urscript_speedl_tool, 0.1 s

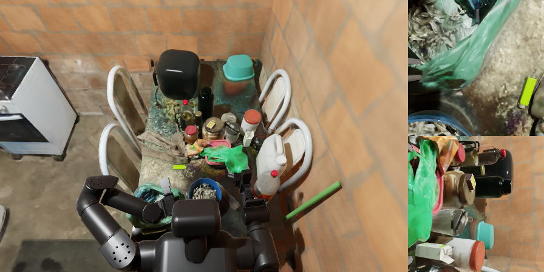R 204 1153 557, -16 24 96, 99 0 17, 107. L -132 1239 371, 2 94 33, 95 -12 30, 14. Camera 1379, 2 84 55, 100 -2 0

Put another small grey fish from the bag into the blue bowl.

speedl(in_tool([0.000, 0.000, 0.000, 0.00, 0.00, 0.00]), a=5) # right
rq_move(0) # right
speedl(in_tool([-0.003, -0.025, 0.000, 0.02, -0.01, 0.01]), a=5) # left
rq_move(220) # left
